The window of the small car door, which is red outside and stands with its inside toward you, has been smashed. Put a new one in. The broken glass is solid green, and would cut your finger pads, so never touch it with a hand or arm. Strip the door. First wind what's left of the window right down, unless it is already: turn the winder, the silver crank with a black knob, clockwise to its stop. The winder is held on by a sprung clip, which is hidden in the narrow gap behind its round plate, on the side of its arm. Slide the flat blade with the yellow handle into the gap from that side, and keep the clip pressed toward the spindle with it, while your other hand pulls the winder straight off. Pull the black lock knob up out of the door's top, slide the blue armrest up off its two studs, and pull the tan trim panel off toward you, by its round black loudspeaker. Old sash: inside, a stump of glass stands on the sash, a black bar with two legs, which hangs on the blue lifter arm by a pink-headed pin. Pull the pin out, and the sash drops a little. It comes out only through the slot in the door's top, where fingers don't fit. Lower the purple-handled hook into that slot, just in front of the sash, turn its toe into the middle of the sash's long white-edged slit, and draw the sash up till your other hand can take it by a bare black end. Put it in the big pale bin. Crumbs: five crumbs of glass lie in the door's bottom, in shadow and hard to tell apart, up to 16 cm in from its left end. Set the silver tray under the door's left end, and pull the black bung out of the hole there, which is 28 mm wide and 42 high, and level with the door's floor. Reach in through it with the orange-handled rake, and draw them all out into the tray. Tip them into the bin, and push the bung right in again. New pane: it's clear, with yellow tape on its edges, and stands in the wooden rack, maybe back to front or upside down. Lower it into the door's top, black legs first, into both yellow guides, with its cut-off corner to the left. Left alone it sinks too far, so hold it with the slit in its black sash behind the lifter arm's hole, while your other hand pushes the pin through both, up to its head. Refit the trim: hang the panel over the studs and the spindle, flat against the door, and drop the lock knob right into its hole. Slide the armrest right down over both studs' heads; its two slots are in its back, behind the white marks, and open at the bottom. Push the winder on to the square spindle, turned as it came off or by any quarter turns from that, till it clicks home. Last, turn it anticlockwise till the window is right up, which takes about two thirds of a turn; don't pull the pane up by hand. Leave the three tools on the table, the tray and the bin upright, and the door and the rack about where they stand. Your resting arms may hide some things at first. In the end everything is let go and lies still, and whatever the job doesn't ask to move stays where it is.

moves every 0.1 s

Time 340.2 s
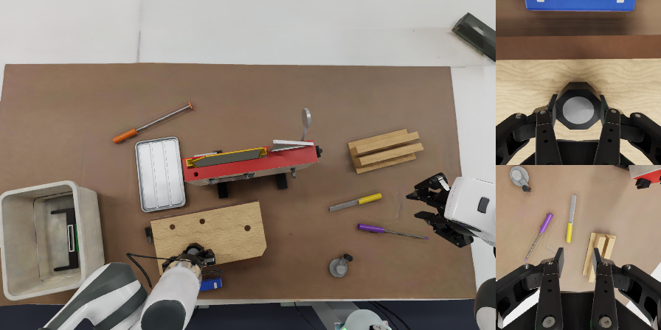C582 R591637248496600508460491591039e613574124 L463700212497599514401499483051e391574134

L501492498
L500497500
hold
L500504500
L499504500
L499504500
L499504500
L500504501
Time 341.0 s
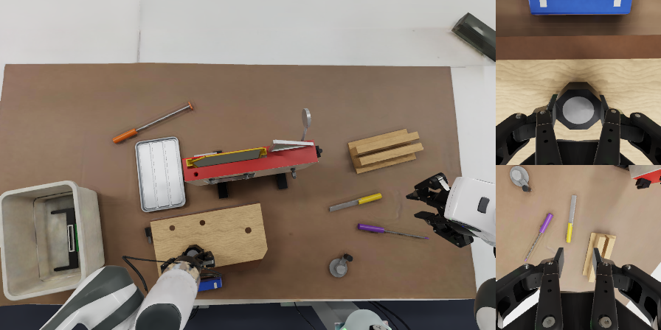C582 R591637248496600508460491591039e613574124 L463697211498599513401500484051e389575132

L500504501
L501503502
L501502502
L501501502
L502500502
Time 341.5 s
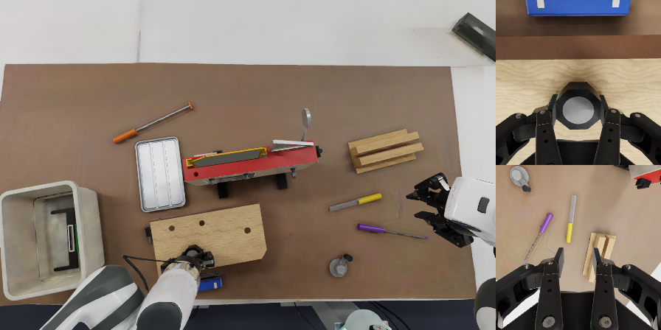C582 R591637248496600508460491591039e613574124 L463698211498599513401500484051e389575133

L502500502
L502499502
L502500502
L501500502
hold
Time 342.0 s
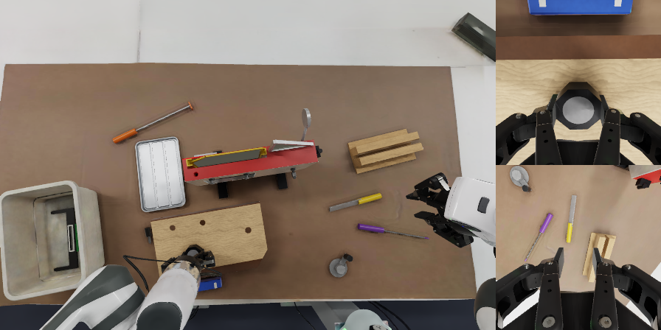C582 R591637248496600508460491591039e613574124 L463698211498599513401500484051e389575133

hold
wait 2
L506493508509500501490
L513487514518500503490
L521479522531499505490
L527474526540499506490
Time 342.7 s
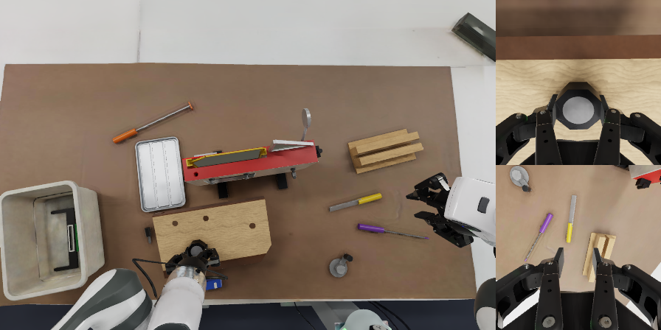C582 R591637248496600508460491591039e613574124 L467695216496595531401500485051e392575131

L531471528544499506490
L533469530545500506490
L534472533545500505490
L535474537546499505490
L538481540547499505490
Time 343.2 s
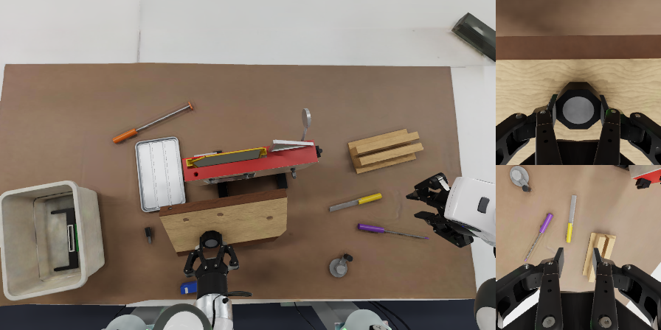C582 R591637248496600508460491591039e613574124 L478685227488562578401499486051e405575129

L544487542548499505490
L548494541545500504490
L550500540542501502490
L543505537533501500490
L535506534526501499490
